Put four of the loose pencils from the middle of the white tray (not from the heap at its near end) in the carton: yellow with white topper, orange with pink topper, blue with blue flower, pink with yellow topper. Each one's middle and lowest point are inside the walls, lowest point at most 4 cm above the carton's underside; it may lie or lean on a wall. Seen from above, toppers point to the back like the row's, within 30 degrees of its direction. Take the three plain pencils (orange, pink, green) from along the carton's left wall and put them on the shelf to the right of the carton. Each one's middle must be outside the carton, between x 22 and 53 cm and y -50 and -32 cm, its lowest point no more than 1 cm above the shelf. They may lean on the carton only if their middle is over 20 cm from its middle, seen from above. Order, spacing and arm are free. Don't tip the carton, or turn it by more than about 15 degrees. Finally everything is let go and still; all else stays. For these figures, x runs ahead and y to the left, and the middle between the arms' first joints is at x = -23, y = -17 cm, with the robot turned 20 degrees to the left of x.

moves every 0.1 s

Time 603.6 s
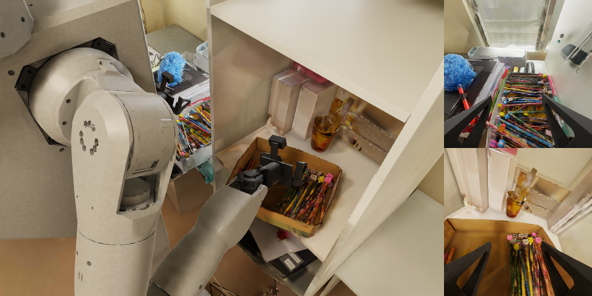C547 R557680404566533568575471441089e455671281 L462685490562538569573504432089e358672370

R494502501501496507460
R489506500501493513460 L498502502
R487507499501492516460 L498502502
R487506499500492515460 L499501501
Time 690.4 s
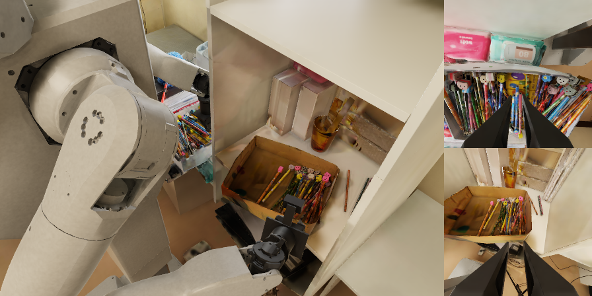C547 R550679352546551573587492451026e422658278 L489720478505600494430499429019e385628494

hold
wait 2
L501502498500503499500
L502504498501504499500
L501507498501503500500
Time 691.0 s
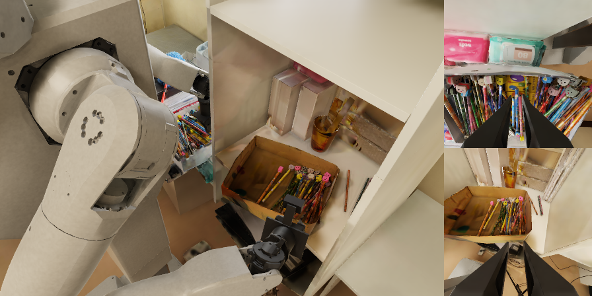C547 R550679352546551573587492451026e422658278 L489721477505600494427500431019e385628494

L502507499500502500500
L502507500
L500507501
L499508500
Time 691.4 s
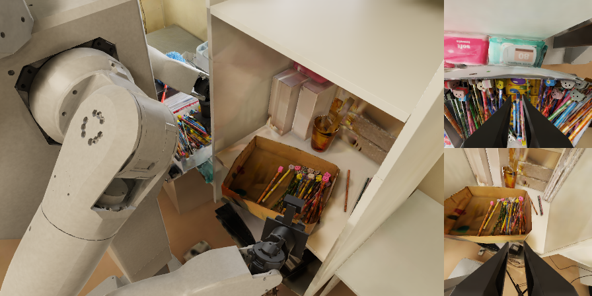C547 R550679352546551573587492451026e422658278 L490724478506600494427500432019e386629493

L499509499
L500509499e499509495
L499508499e499509495
L498507497500500500481
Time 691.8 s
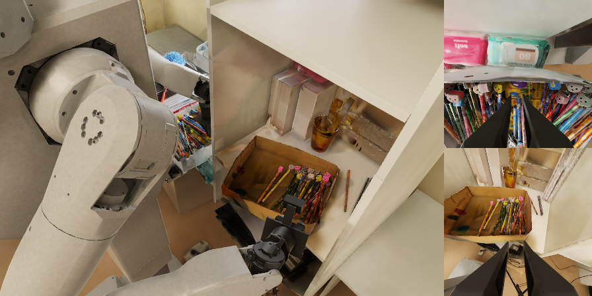C547 R550679352546551573587492451026e422658278 L490727478506600494427501432013e386632492

L498503498500500500481
L500500499500500500493
L500499500500500500495
L500500501500500500495
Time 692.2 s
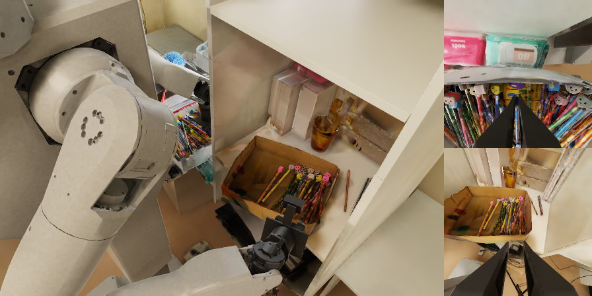C547 R550679352546551573587492451026e422658278 L490727477506600494427500432006e386632492

L500500501500500500495
L500495500
L500491500
L498490500
L496490500
L494489500
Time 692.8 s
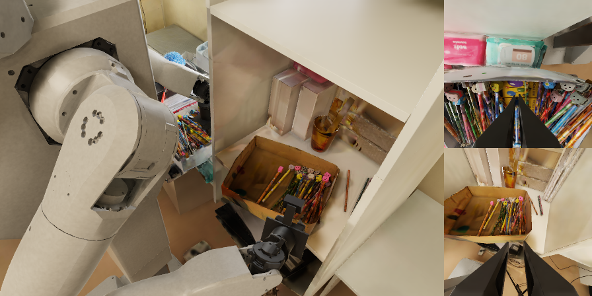C547 R550679352546551573587492451026e422658278 L489725476506600494426500432006e385631492

L493489499
L493482500
L494476502
L495470504
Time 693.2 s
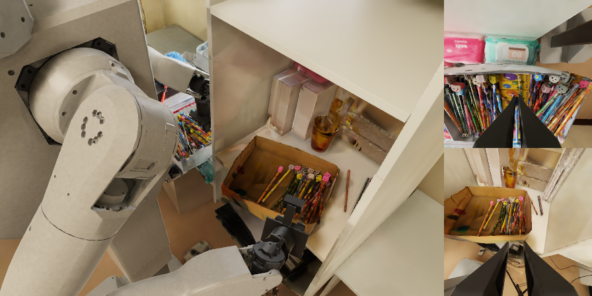C547 R550679352546551573587492451026e422658278 L486718475505600494426500433006e382628494

L495467506
L496479505
L499491504
hold
